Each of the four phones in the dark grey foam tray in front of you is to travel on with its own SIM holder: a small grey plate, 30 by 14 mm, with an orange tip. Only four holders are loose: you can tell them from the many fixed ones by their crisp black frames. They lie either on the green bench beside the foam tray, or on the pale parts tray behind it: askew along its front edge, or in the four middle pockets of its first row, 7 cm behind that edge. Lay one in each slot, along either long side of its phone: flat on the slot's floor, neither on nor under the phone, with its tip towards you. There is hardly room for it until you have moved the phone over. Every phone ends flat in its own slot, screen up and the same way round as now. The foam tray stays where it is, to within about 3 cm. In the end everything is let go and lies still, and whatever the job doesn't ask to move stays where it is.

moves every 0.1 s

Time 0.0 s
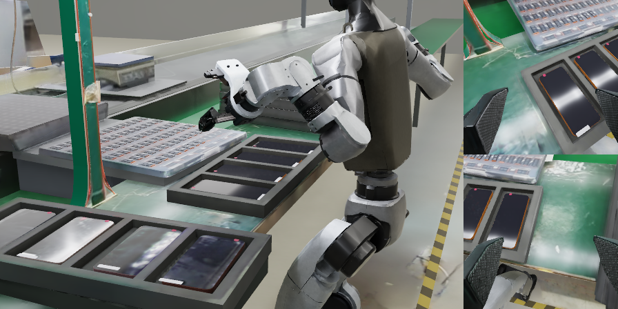C516 R565564638420559512521508597082e620557601 L489564522453557567581498559082e545562490

R485504495501502503460 L492505514504496503460
R471508491502503505460 L484511527508491506460
R455516482503504505460 L483520540508487507460
R449522477503505503474 L484526544504485507474
R448528471502505500486 L492532546499485503487
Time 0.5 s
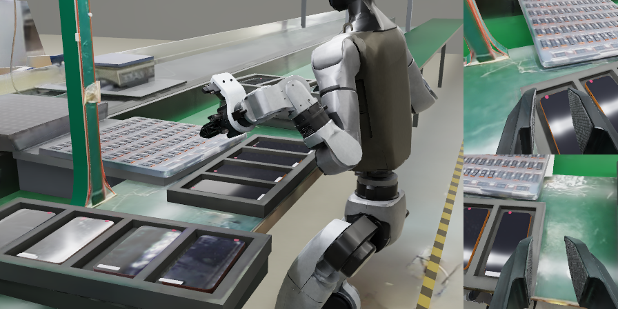C516 R552568635418553521528506596028e612565601 L483570532438547563570497572028e544571499

R448530464500503498500 L501534549497486500500
R449532459499503495500 L517535549495488494500
R452534457497503492500 L525535545493487490500
R460541454495503485500 L535538535490489483500
R468548453494503479500 L541540529488490479500
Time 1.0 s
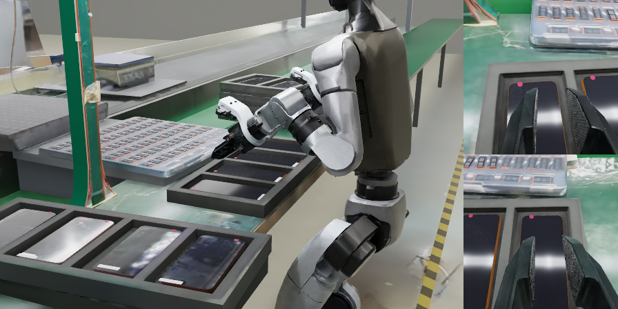C516 R529585620428563529540505591023e598573602 L488589549431563537546498589025e545574504

R476548454494501476500e451515486 L540536518487494479500
R482545457495500476500e464506490 L535530512488497481500e501507522
R490529471496499484500 L521516507493500489500e497500500
R494512482497498494500 L512506508499501495500
R497500494 L505499507
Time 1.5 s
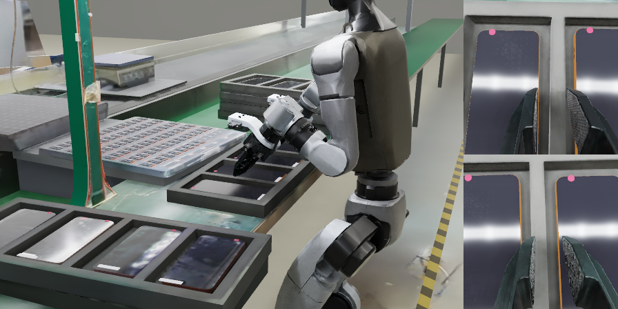C516 R524599608447581526543500590023e584577597 L498599552444579523540502592025e546579515

R496497495 L503498505
R496497495 L502497506
R496496495 L502496505
R497496497 L501497505
R497497498 L501498504
